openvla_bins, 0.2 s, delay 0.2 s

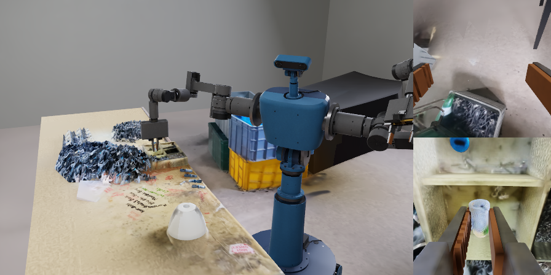R -266 59 2055, 0 94 34, 94 -11 33, 12. L 638 8 1300, -36 89 -28, -52 6 85, 68. Base. Camera 815, 0 -94 -34

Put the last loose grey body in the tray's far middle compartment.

128 134 130 127 128 128 14 128 128 128 128 128 128 255 128 128 128
